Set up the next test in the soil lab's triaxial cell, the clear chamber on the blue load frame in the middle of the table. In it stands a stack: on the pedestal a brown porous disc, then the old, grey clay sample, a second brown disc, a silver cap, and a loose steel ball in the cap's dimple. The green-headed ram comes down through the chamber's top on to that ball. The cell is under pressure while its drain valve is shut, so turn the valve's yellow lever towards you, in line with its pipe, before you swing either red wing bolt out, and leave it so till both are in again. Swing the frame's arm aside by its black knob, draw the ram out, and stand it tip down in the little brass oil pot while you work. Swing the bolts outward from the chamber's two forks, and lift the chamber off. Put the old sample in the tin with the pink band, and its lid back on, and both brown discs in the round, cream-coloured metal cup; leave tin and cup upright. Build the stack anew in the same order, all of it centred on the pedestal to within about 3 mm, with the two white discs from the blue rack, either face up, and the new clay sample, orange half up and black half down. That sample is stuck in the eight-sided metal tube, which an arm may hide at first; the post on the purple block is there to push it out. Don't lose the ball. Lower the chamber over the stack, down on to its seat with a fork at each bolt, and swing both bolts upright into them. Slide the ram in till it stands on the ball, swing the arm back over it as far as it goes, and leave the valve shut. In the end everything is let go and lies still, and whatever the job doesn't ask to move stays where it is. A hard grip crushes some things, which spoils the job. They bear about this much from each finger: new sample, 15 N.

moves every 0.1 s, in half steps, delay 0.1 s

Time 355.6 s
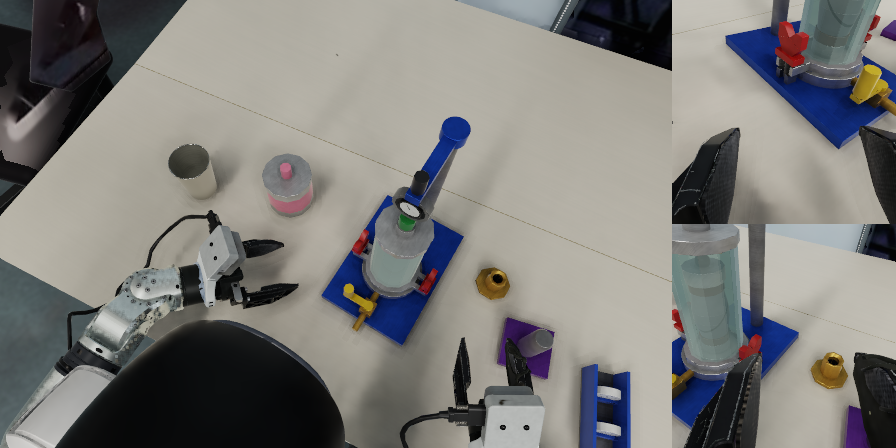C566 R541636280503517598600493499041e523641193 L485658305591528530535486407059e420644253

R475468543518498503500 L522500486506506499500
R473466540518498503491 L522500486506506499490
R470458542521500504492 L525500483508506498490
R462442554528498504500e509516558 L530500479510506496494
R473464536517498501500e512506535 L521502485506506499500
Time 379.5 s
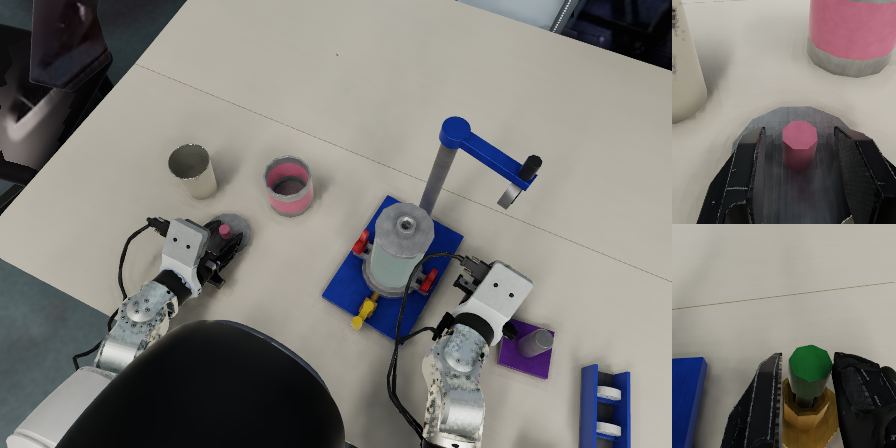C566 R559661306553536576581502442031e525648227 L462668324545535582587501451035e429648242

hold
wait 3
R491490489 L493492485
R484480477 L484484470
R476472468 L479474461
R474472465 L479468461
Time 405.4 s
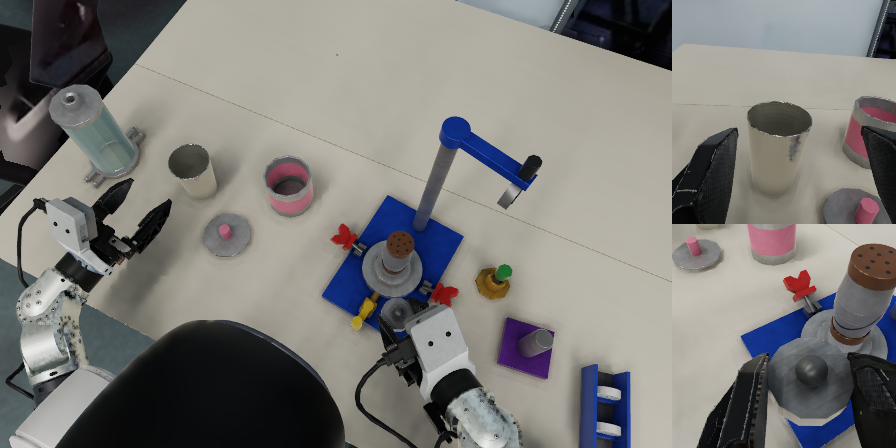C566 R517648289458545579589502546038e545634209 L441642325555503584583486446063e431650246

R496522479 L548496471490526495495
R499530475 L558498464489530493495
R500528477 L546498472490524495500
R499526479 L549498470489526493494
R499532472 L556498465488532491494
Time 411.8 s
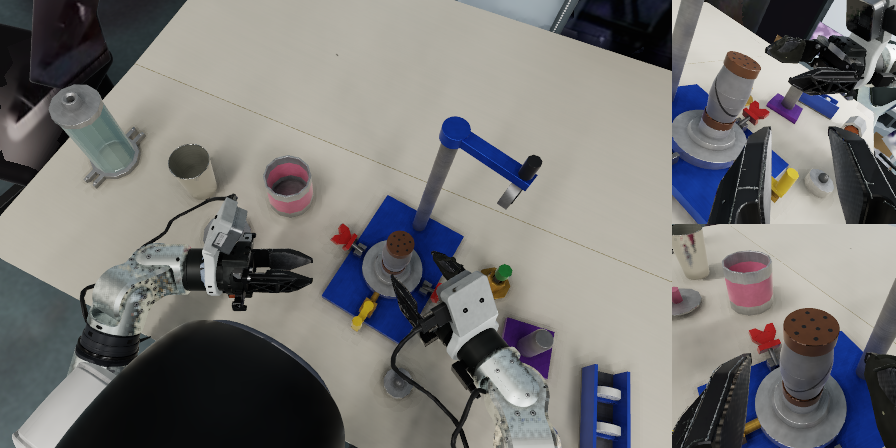C566 R523643302451527583586500551056e545635217 L492638298600502499500451413029e429650260

R503498505
R503496505
R505496504
R504496502
R503496501
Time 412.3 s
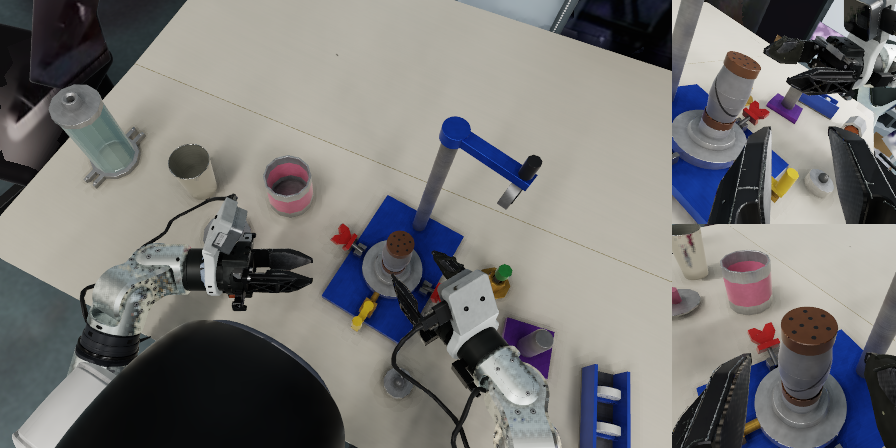C566 R523643302451527583586502550056e545635217 L492638298600502499500451413029e429650260

hold
hold
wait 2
R492504514500500500496
R485506526
R486512530
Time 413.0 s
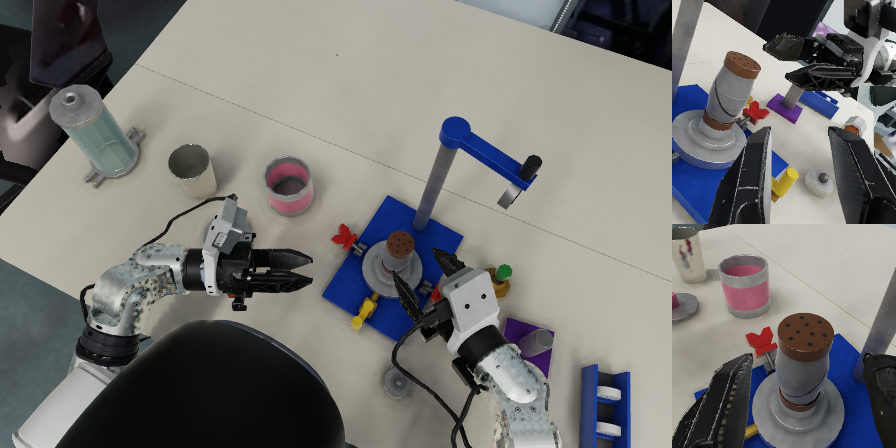C566 R523642304451525583586502550053e545635218 L492638298600502499500451413029e429650260

R493516516
R494514513
R494512513
R492510517
R493510516
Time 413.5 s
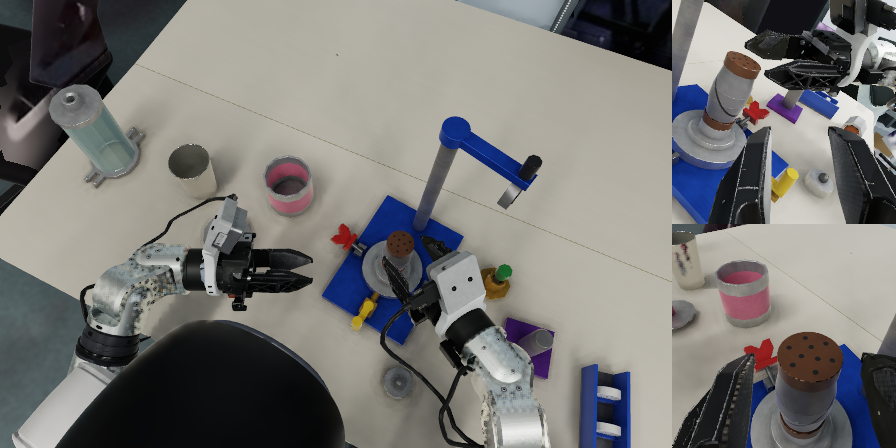C566 R520643308451525583586502550052e544636223 L492638298600502499500451413029e429650260

R492510514
R492510514
R495510510
R497506507
R499504503
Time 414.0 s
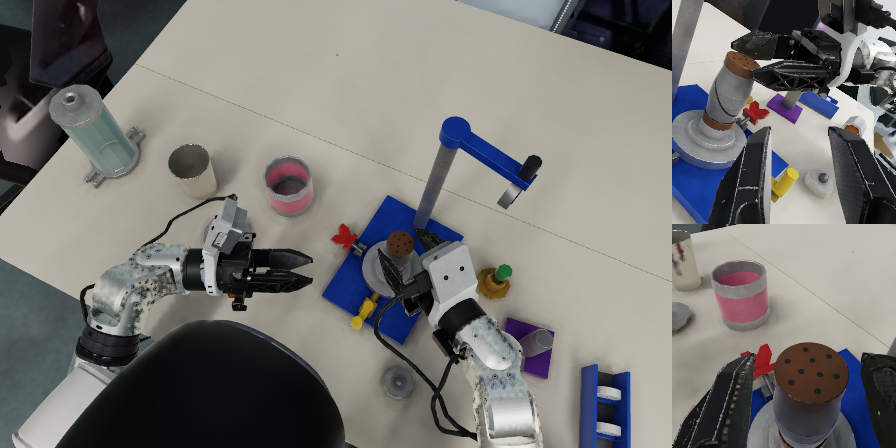C566 R519644311451526583587503550052e543637225 L492638298600502499500451413029e429650260

hold
hold
R498502501502500499494
R498500501502500499494
R498500501502500499487
R500502500500500500487
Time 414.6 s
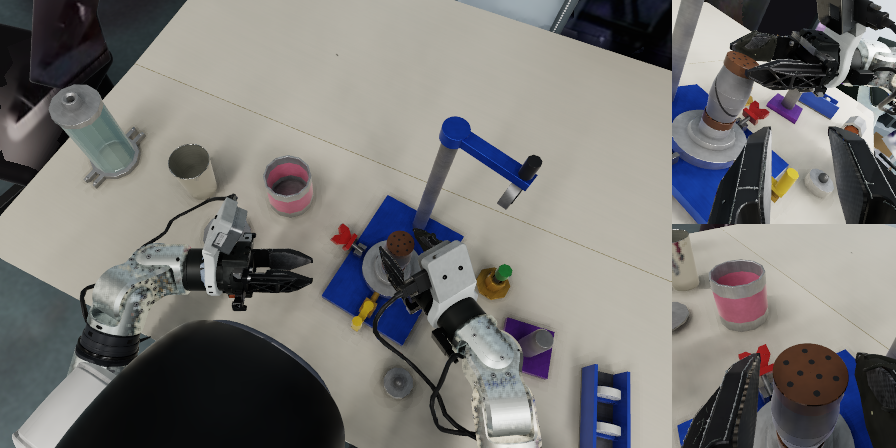C566 R519645311451526584587502550044e543637226 L492638298600502499500451413029e429650260

R500502500500500500487
R500500500500500500489
R499500498500500500490
R499500498500500500494
R499480498500500500494 L507504496490504499500
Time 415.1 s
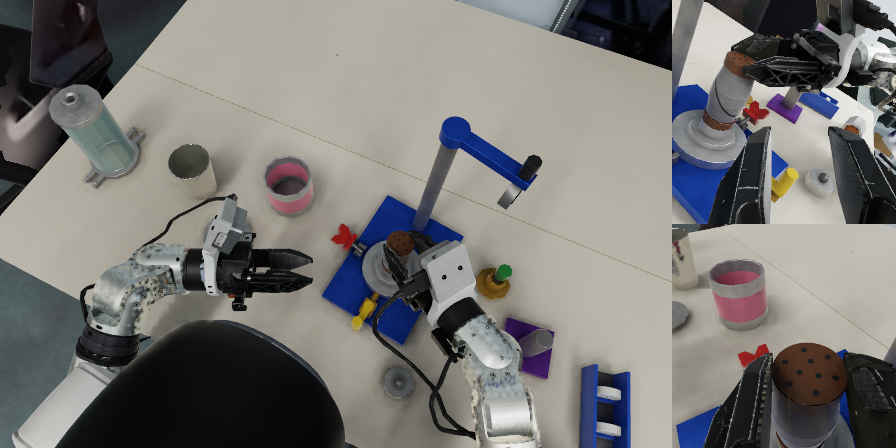C566 R519645311452526584587501550035e543637225 L492638298600502499500451413029e429650260

R500460500500500500494 L515510491481510500500
R495460480510492494504 L522516486474514500500
R488468461523484488500 L524518485472514501500
R485482448533480485500 L524518485472512501500
R478482448538476481500 L524516485474512500500
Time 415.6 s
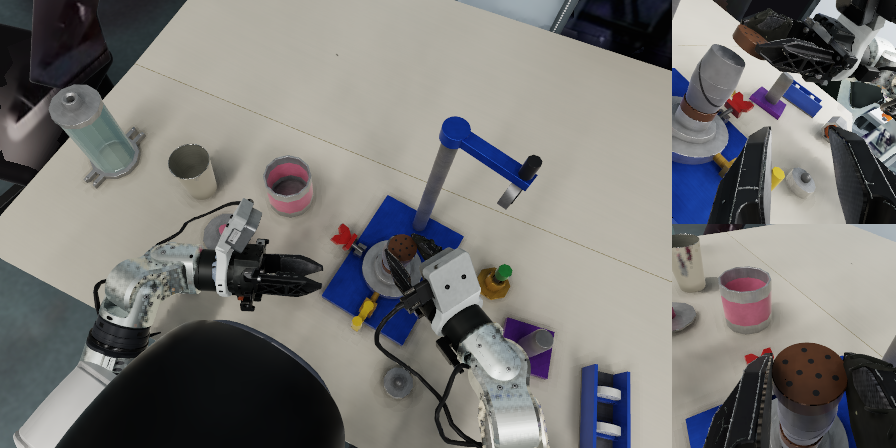C566 R519640307450523583585495553035e544636222 L495640297600501492494439421029e431650262

R480492451538476481500 L524516485473514498500
R481500453539474479500 L526516484473514498500
R484514458535478481500 L524514485474514500500
R487522463530480484500 L521514485478512499500
R487522468523482488500 L516512488481510500500
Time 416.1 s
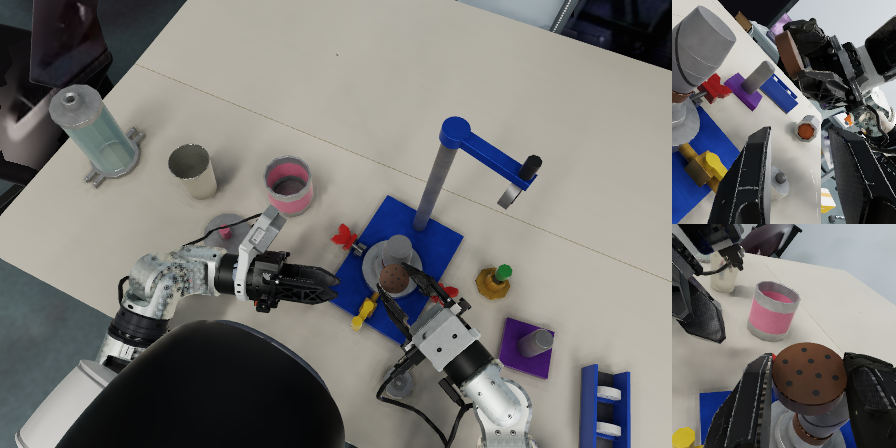C566 R515641297439508579573469560035e541638213 L500643295599498484487426434029e435651265

R492516479514488492500 L511506491488506500500
R491514482510490494500 L510502494492506498500
R492514484509492495500 L510502494493506500500
R492516484509492495500 L510502494492506498500
R492518484509492495500 L509502492492506498500
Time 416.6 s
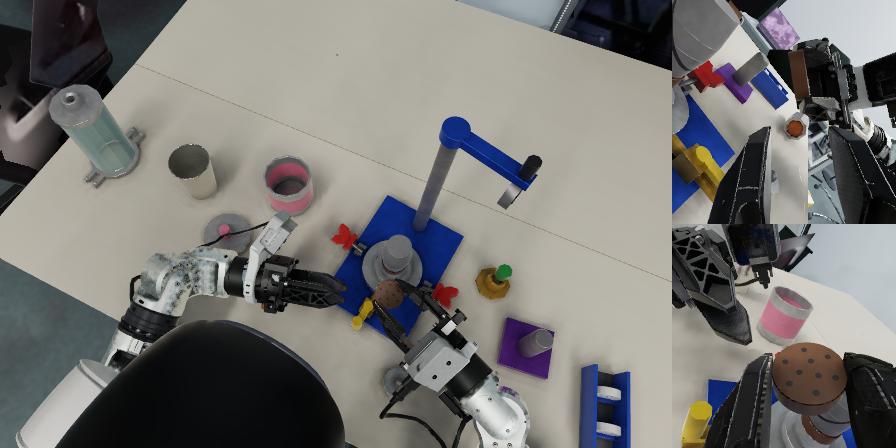C566 R514643293433503575567457561035e539640213 L502645294598496480485420441029e437651266

R492518484509492495500 L509502492492506498500
R493518481509490495500 L510500494493506500500
R495514484507492496500 L510500494494506499500
R495510489503494498500 L507498496
R494506494 L504498495
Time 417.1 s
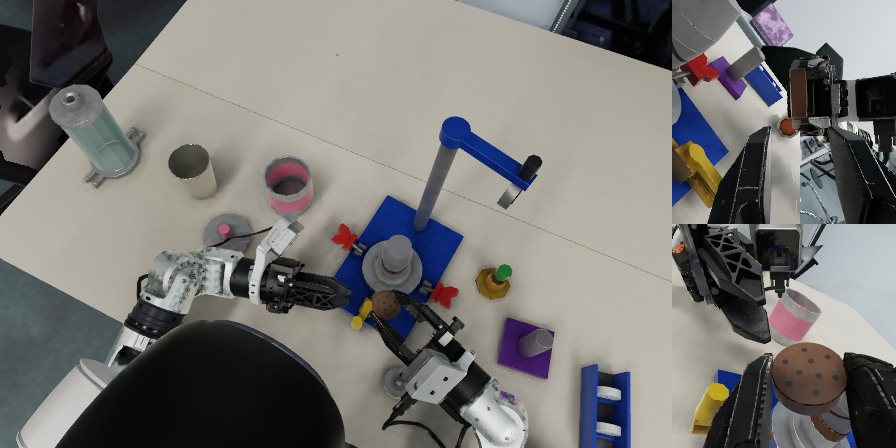C566 R513646291430501572562451561035e538641213 L503646293597495478483417446029e438651267

R495504496 L503496498
R495504496 L503496498
R495502496 L503496498
R498502497
hold
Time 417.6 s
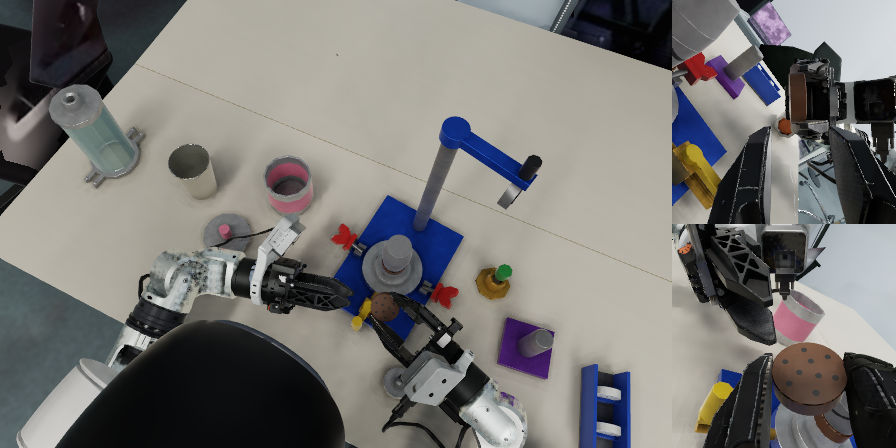C566 R512646290429501571561450562035e538641213 L504646293597495477483417446029e438651267

hold
hold
hold
L514500496
L524498493
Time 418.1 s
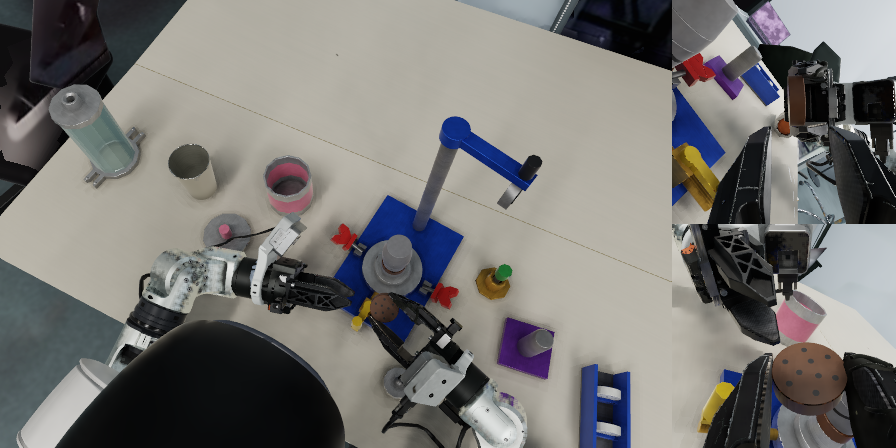C566 R512646290429501571561451562035e538641213 L504646293597494477482417447029e439651267

L528500492
L516502495
L514502496502498503494
L514504496502498503494
L518502496
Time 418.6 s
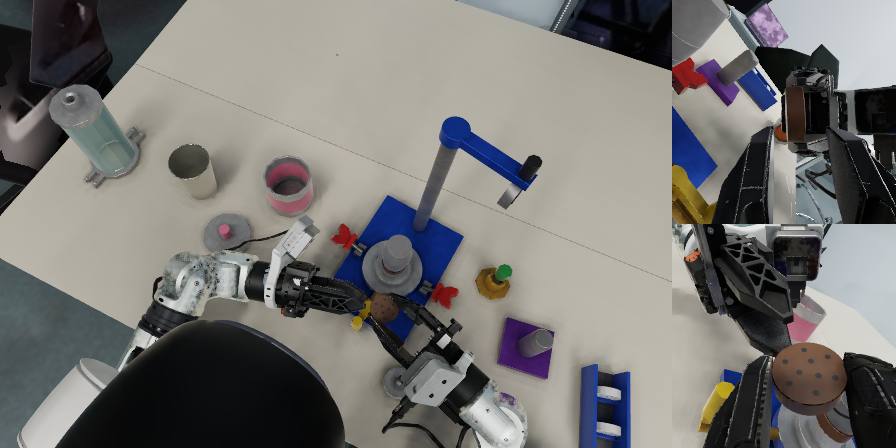C566 R512646290429501571561451562035e538641213 L508645291597493477482417447026e442652266

L517504497
L517502497502498503500
L515504498
L511504498
L504504500
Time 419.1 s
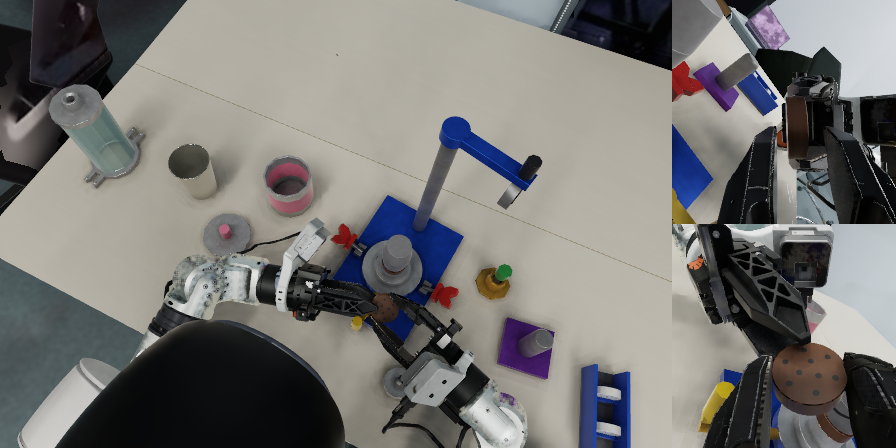C566 R512646290429501571561451562035e538641213 L512645291597494478482417447024e444653266

hold
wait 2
L502502499502500503494
L502502499501500502494
L501500497501500502488
L500500500500500500489
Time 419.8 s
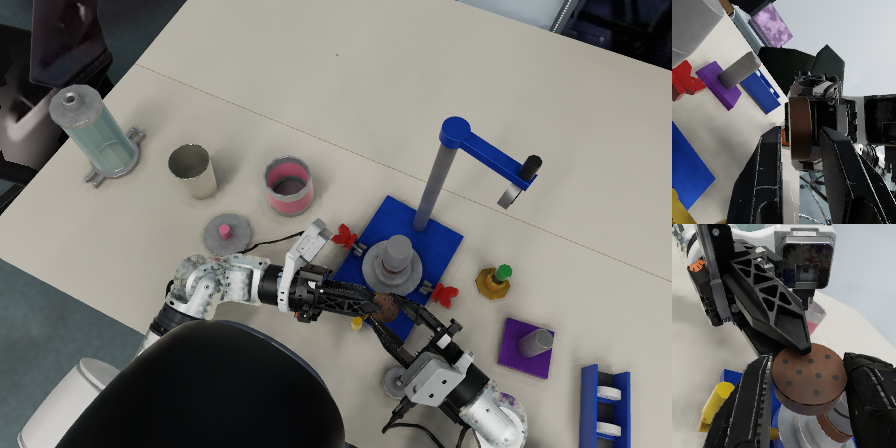C566 R512646290429501571561451562035e538641213 L512645290597495478484417447017e445653266

L500500500500500500492
L500500500500500500494
L500500500500500500495
R500500500498500501515 L500500500500500500495
R500500500500500500515 L500500500500500500504
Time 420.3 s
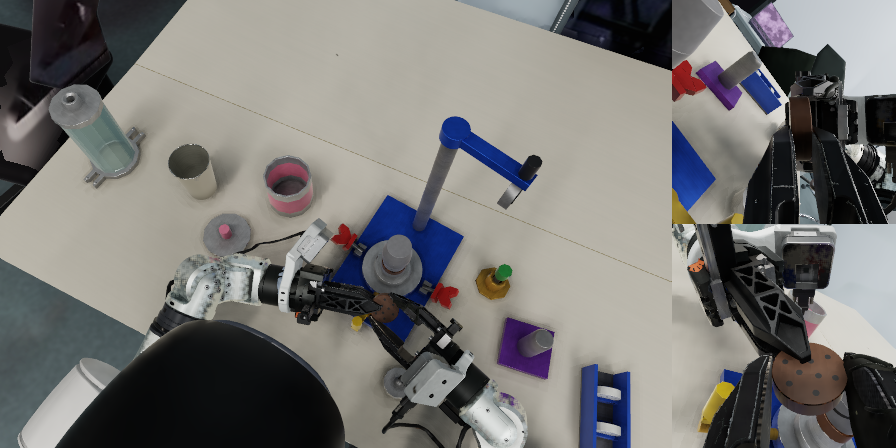C566 R512646290429501570561451562037e538641213 L512645290597495478484417446009e445653266

R498500501500500500509
hold
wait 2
R510500489 L494500501
R521500480 L489500502
R530498472 L486502504
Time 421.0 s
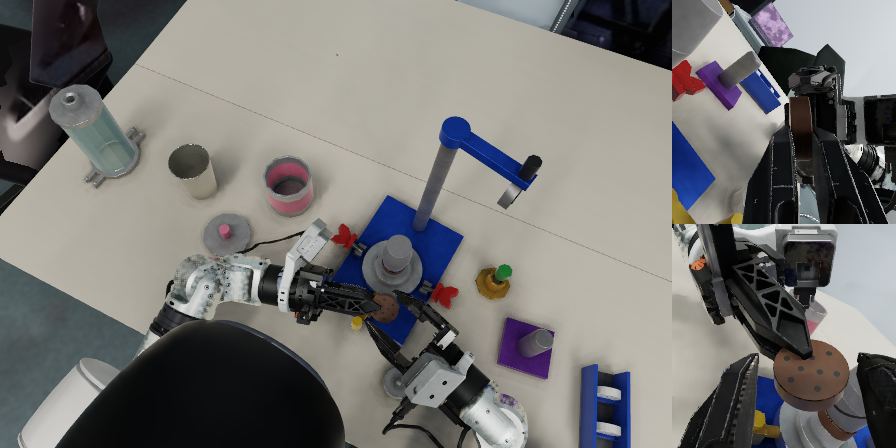C566 R513647289429501570561451562048e538641212 L512645290597495478484417446010e444653266

R534496472 L484500505
R534500475501506486500 L474496516507502507500
R531502478501510471500 L465492526515506517500
R528504481503510458505 L459486532519508523500
R526502484503512456505 L459484532519508523500
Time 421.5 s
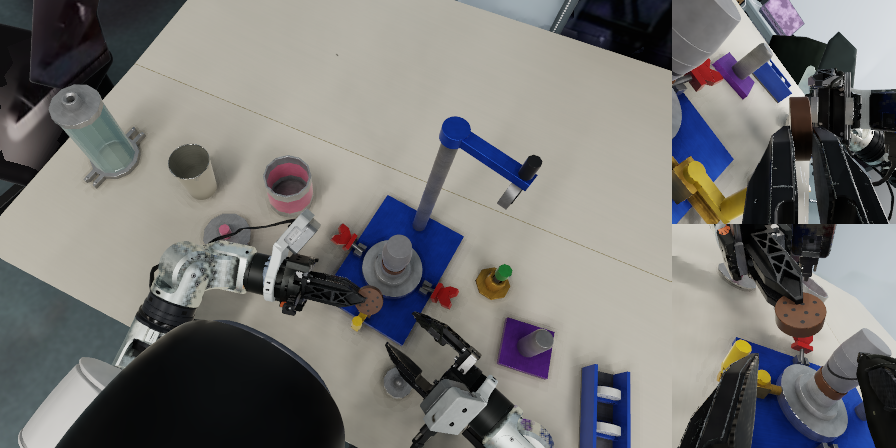C566 R519648283431509571556445562049e540637206 L507645294597504475489420441010e441651270

R528504485502512454505 L459486532519506523500
R528502485502512454500 L459488532519506523500
R530504484503512456500 L459488532519506523500
R530504484503512456500 L458488535519508523500e457444548
R531502486505512455505 L456490536519506523500e454438544
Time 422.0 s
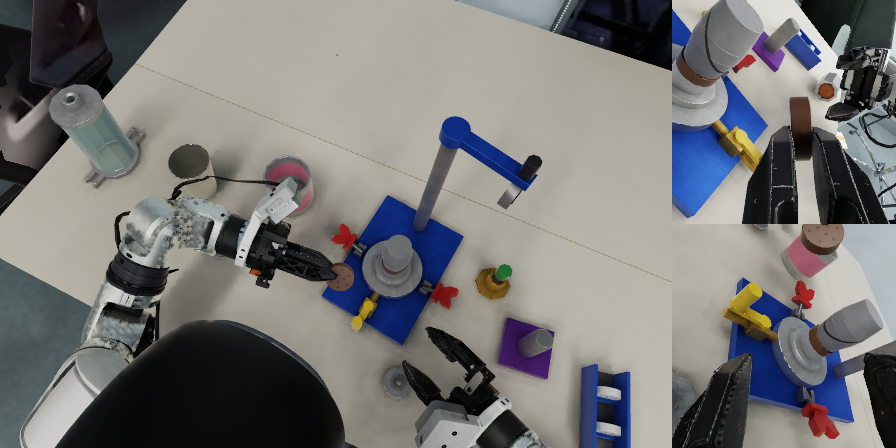C566 R523650278442530576539429559055e541632198 L499643300592528472500429429010e434643282

R531502486504512453505 L461488536518506522500
R533502485504512453505 L463486535517506520500
R534502484504512453500 L460486538518506522500
R537502484504512453500 L458488542522504524500
R536502482504512453500 L459486544522504524500
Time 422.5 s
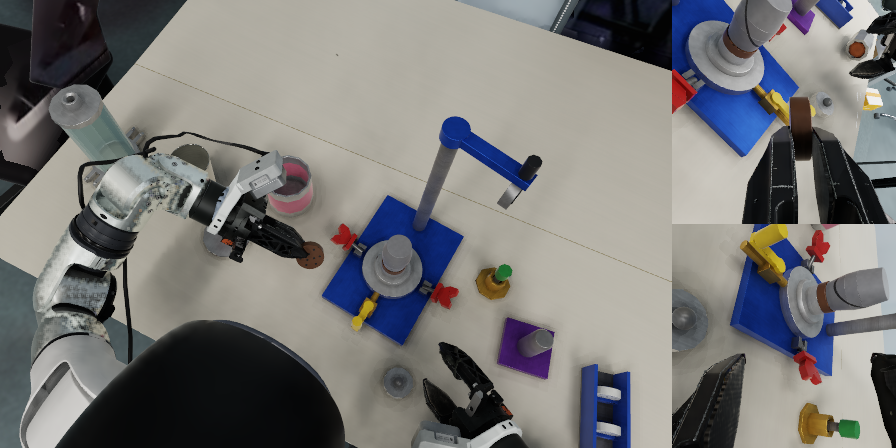C566 R528652273460546579518419556062e540627191 L490641306582548471506441420010e427629290

R538502481502512454500e479494473 L456490543522504524500
R539502479501512455500e476496472 L454490544522504524500
R540502478488516470500 L454492544524504523500
R542508472474522485500 L455494549525504525500
R542508469466526498500 L454496547525504525500
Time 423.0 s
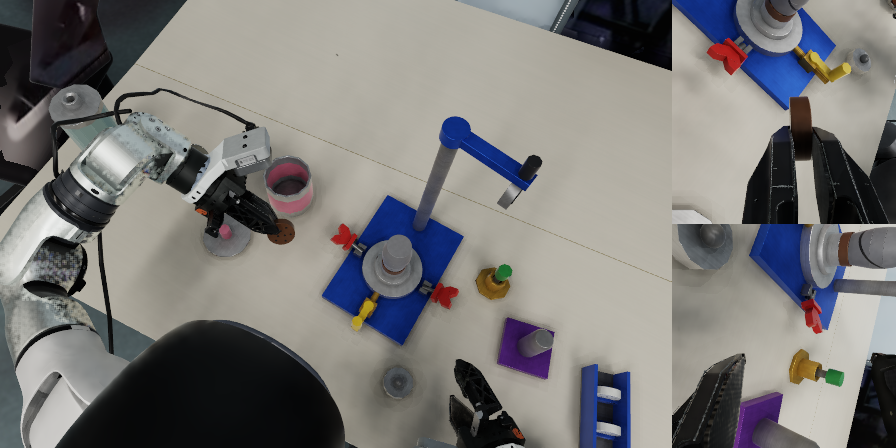C566 R535653269481557580500419558062e536625186 L482640313569567474510456411010e424617293

R543510467464528503500 L453498550525504525500
R544510464463528504500 L450500549525502525500
R545510463463528504500 L450500549525502525500e496462500
R544510461463528504500 L449500550526502527500e496462498
R544512461463530504500 L449498550526504524500
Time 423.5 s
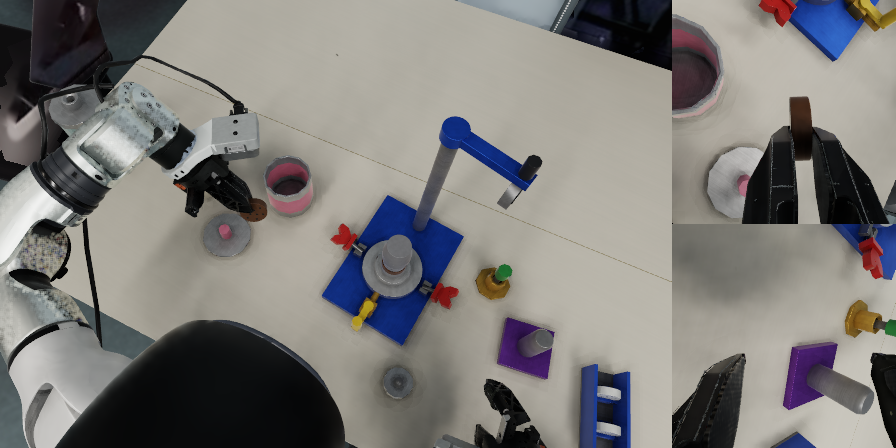C566 R543656262494577564513437577062e538620185 L473641320553583483511473404010e423609294

R544510461463530504500 L450502549525504525500
R546510460463530501500 L449500550527504525500
R546510460463530501500 L448496553527504525500
R546510460462530502500 L447496551527504525500
R545512458463530504500 L448494553527502525500
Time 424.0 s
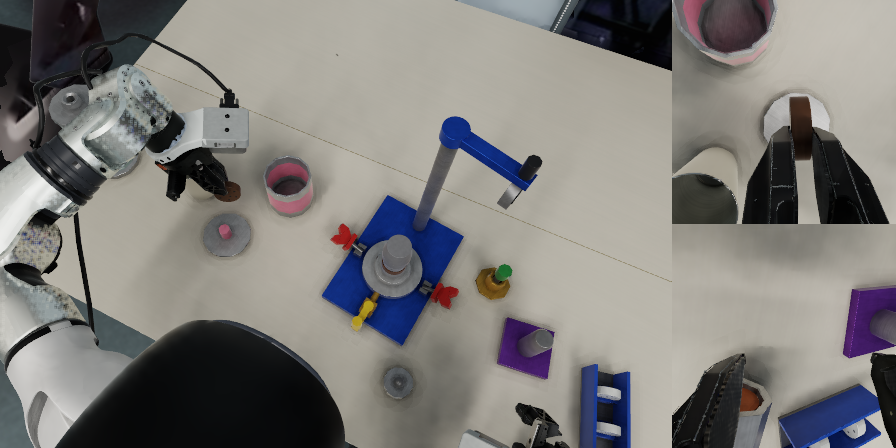C566 R551658254503591541530460587062e543616188 L464644328535593493507490401010e424605295

R547514455461532505500 L447494551527502525500
R534510467474524504500 L463488539521500515500e498480497
R532508471478522502500 L466488537520500514500e498480497
R530508472478520502500 L469492533517500513500
R533506473477520500500 L468496532516500514500
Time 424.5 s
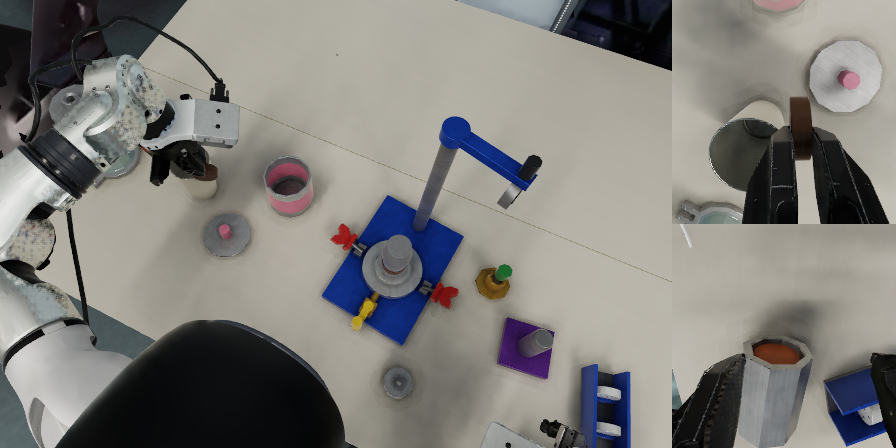C566 R558660248505598520544480587062e547612192 L457645334520598504502504400010e424603295

R525506480484516501500e513470513 L473490528515498509500
R522506479486514499500e509468511 L477486528516498507500
R522502486488512500500 L479486527515498505500
R523502488490514499500 L477486528513498506500
R525502487490514499500 L476486526513498506500
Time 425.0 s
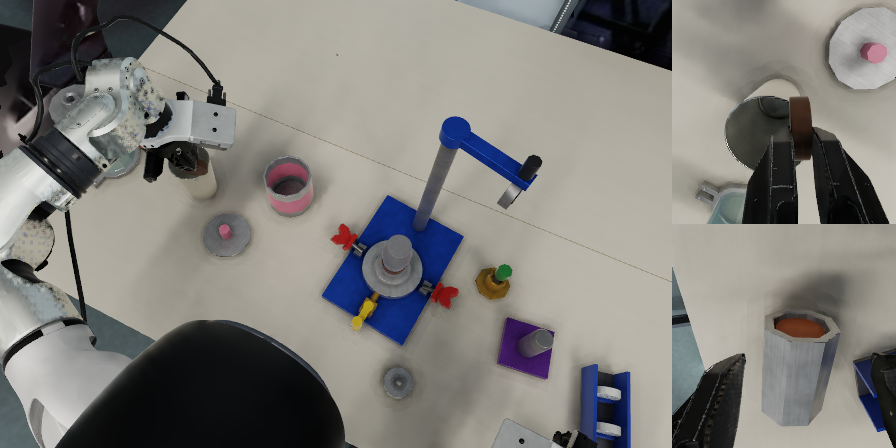C566 R561661244504600507551492586062e550607195 L453646337513599509499510400010e424603295

R525502483487514498500 L478486525514498508500
R523500484487512498500e508478514 L481486526514498508500
R519500486489510497500e506476510 L483486522512496504500
R516498492495508496500 L488486519510496501500e498486497
R515500498501506497500 L493486516509496499500e498486497
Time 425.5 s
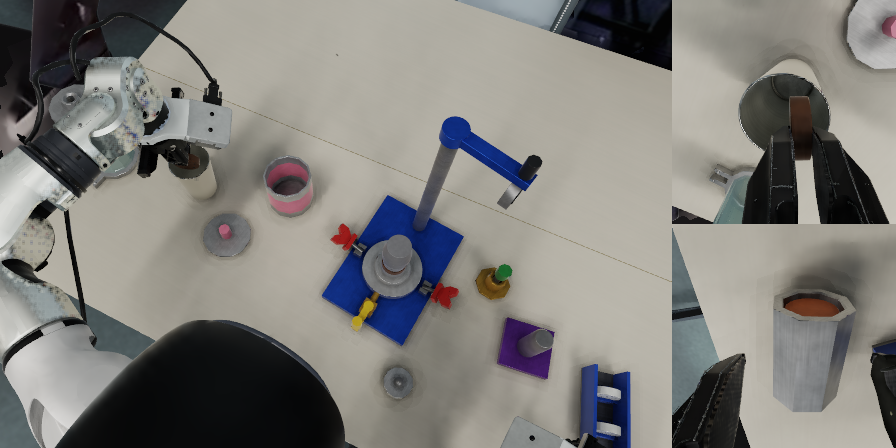C566 R563662241503600499555499583062e551604197 L450647339507599514496514401010e424603295

R516496499502504496500 L493486511507496496500
R517494501501504494500 L493492507505496497500
R517492504503504493500 L495486510505496497500
R513496502501504494500 L499488510505496497500
R509498499 L498490508
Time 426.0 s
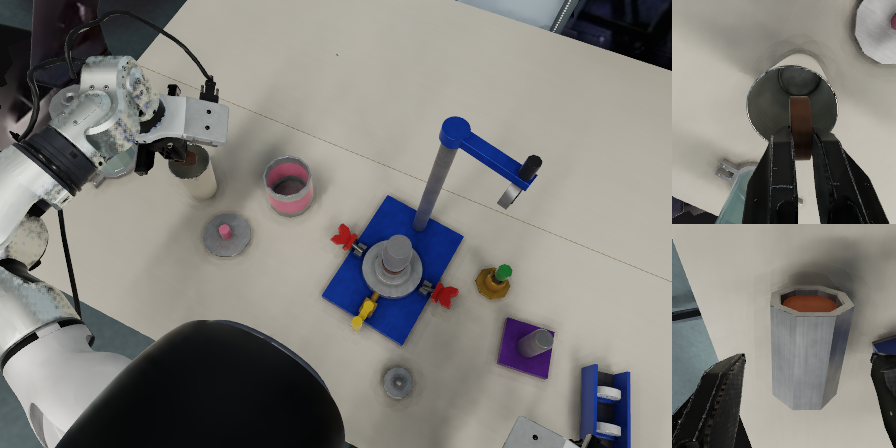C566 R564662241504600499557499582062e551604198 L449646340507598516497516401010e423601294

R506498501 L500494504
L499496503
hold
hold
hold
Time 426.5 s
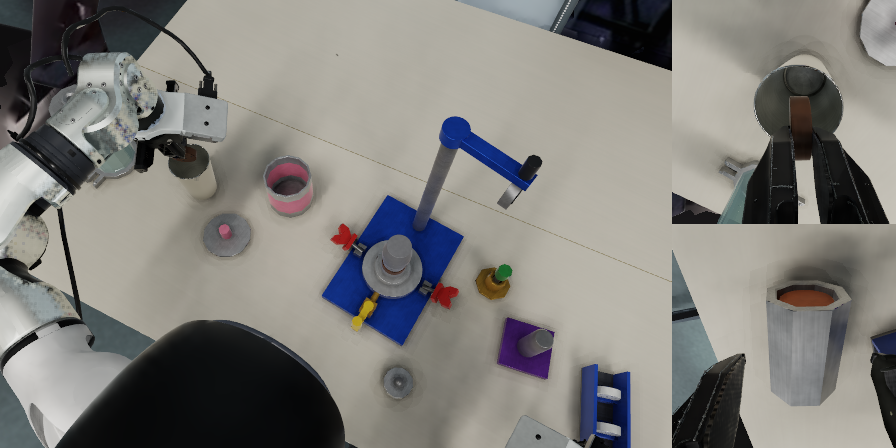C566 R564661241504600499558498582062e551604198 L450645341508598517498517402010e424601294

R500514500 L497524502
R501526502 L496546500501502502500
R501524502 L499542498
R502524499 L507538500
R500524500 L508538502
R501524502 L506542501
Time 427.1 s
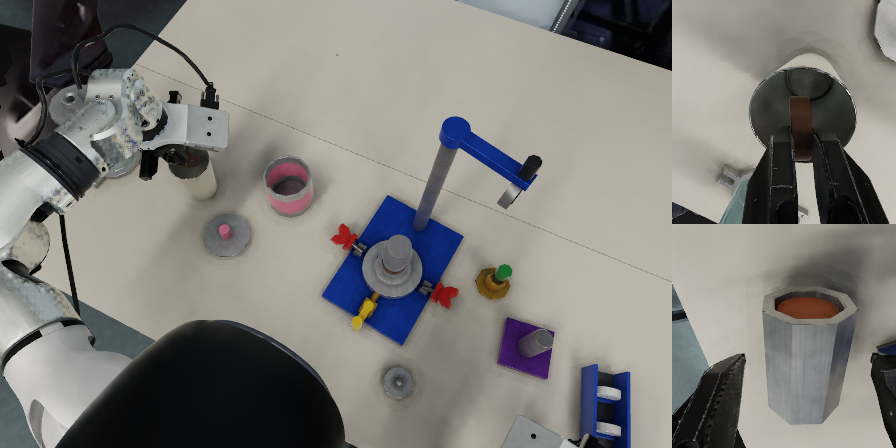C566 R565665242505600499558498582062e551606198 L449652342507598519498519402010e423603294

R500518500 L501528502
R499516498 L503524501
R498514501 L502522499
R498514504 L503524498
R499514503 L502522499
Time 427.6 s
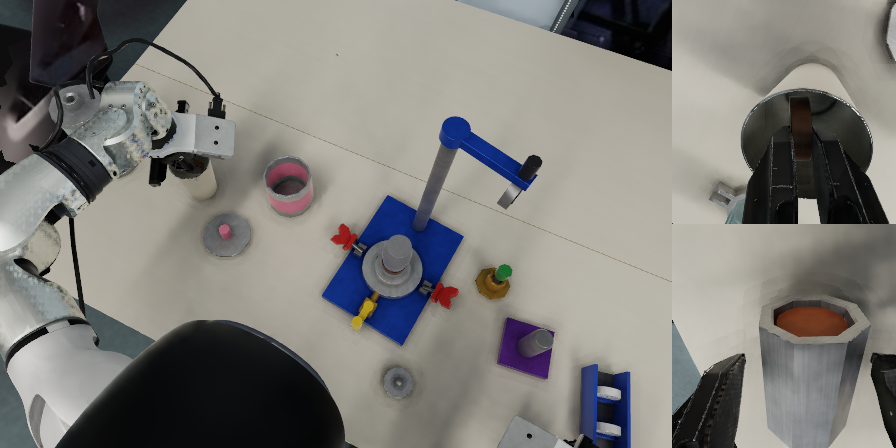C566 R565669241505600498558498581062e551609199 L449657343507598519498519402010e425605295

R498514501 L504522500
R498512501 L503522501
R497510502 L502520499
R498506504 L499514498
R497504502 L500508496
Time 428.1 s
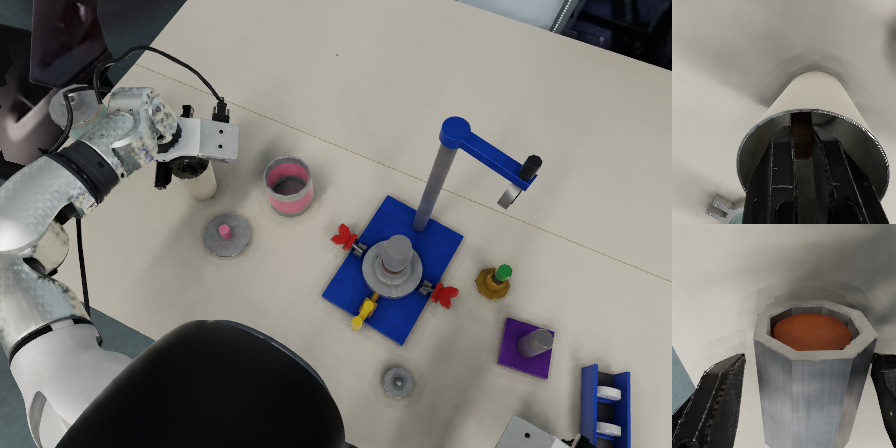C566 R565671241505600498559498581062e551610199 L450661343508598519498519402010e426607296

L501506494
R497502502 L501506494
R497502502 L500506496
L500504496
L502504496
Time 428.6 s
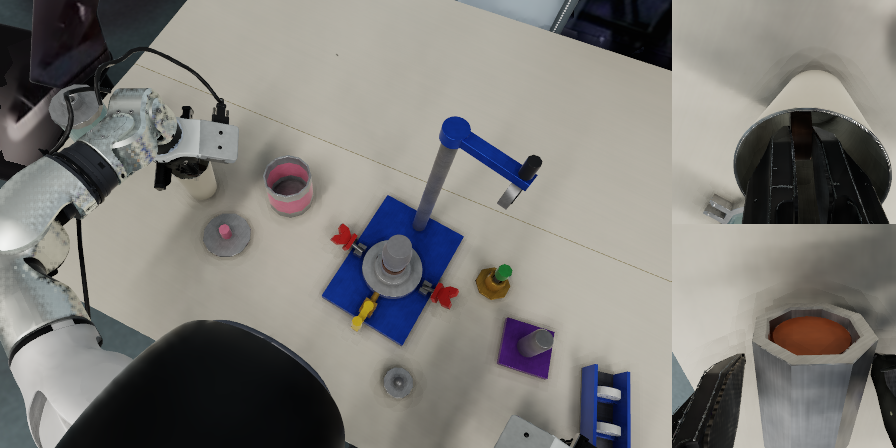C566 R565672242505600498559498581062e551611199 L450661343507598518498519402010e426607296

hold
hold
hold
R500500500501500502469 L500500500500500500514
R500500500501500502469 L500500500500500500507
R500500500500500500482
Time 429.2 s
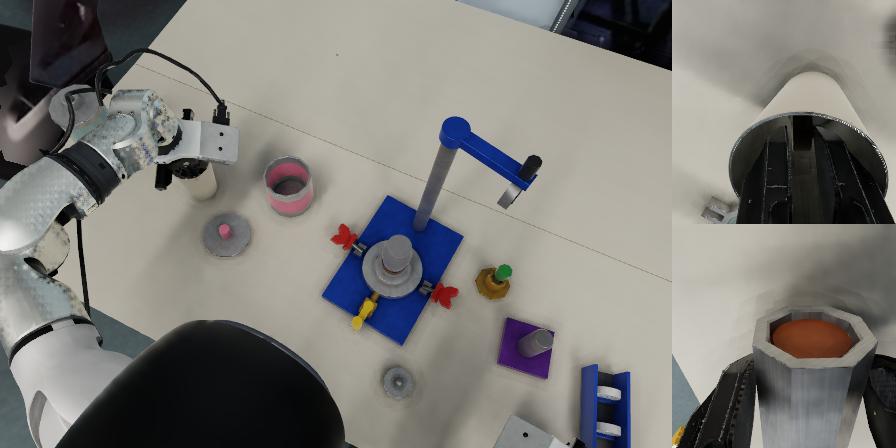C566 R565672242505600499558498582047e551611199 L450661343508598518498518402016e426607296

R500500500500500500486
R500500500500500500486
R500500500500500500486
R500488500 L498478497
R500474500 L497456495
R500464500 L496438493
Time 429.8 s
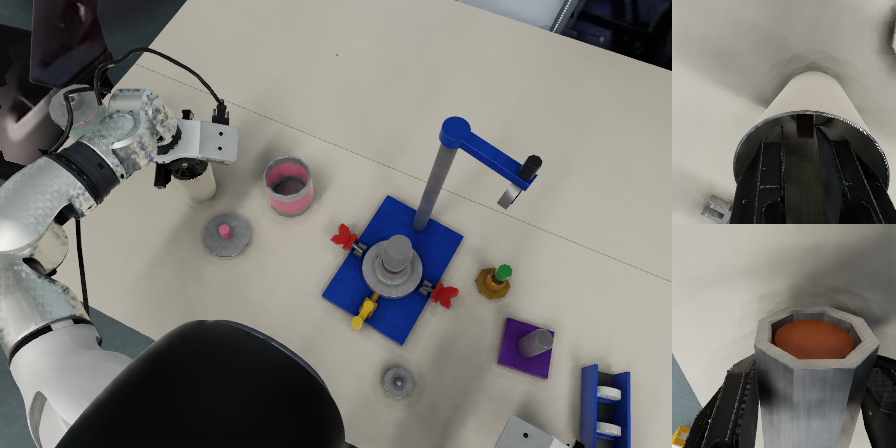C566 R565671242505600499558498582046e551610199 L450660343507598517498518402017e425607296

R498460501 L497434495
R496464512513508506490 L496434498
R494466525525514510490 L496434500
R494466536534520514490 L518458491499500494500
R500462547540520511490 L538480481496500486500
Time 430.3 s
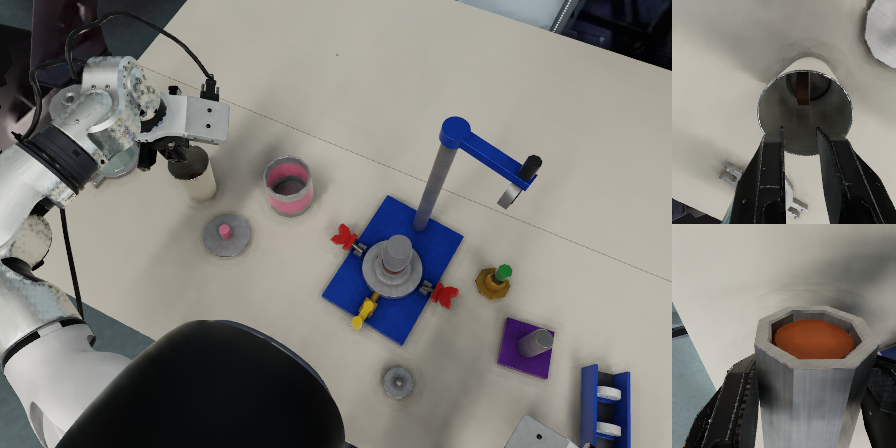C566 R564665243501600506563495577046e550607197 L450646341509598517498517402017e424602295

R500462547541520513490 L553494472497500480506
R503462543540522511490 L559496471498502478506
R503462540540522511490 L561494470497502476507
R502462538538522512490 L559494471497502476500
R501464539538522512490 L559494471497502476505
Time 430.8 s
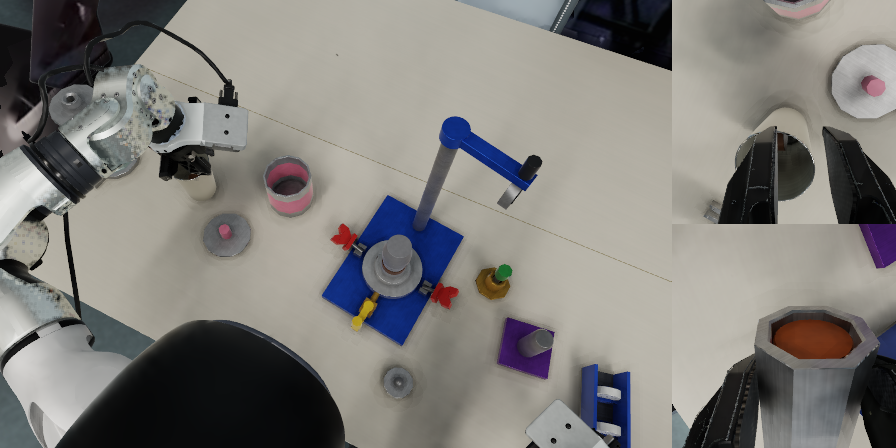C566 R564658251494594534576482562046e548612193 L461645335522597514499514401024e423601294

R501462539537520510490 L561492470498502478500
R497464537537520510490 L562492471498502478505
R498462539539520509490 L564494470497502476500
R498460539540520511490 L564494470495502477506
R498462539538520512490 L564492470497502476500
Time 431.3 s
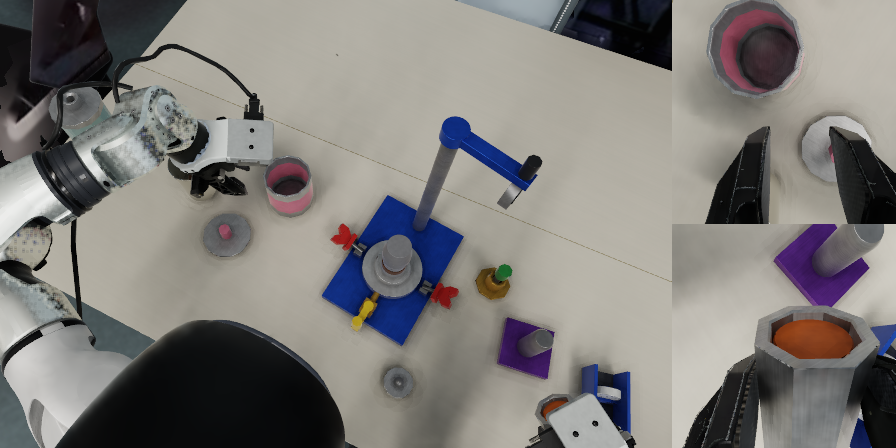C566 R564652259494580559588476542046e544620191 L473644329537592510500511401031e423603294

R497462537538520512490 L564492470497504476506
R497462537537520510490 L561492470497504476500
R496462535537520510490 L563490469497502476505
R496460535537518510490 L561490470497502476500
R496462535537518510490 L563490469497502476505
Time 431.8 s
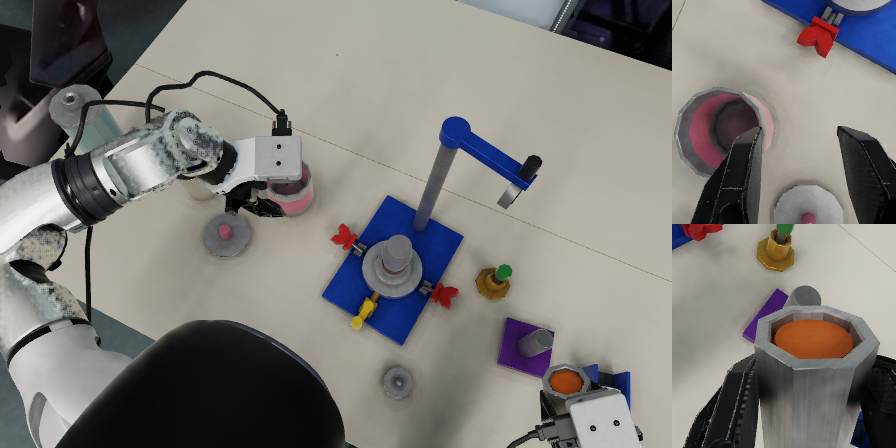C566 R564645267499561579596477519046e540629193 L486644322552585507500508400039e425606296

R496464535537518510490 L562490471498502478500
R494470536537518510490 L561490470498502478506
R496474535537518510490 L559490471498502478500
R496482535537518510490 L558490472497502476505
R494488536539516509490 L561490470497502476500
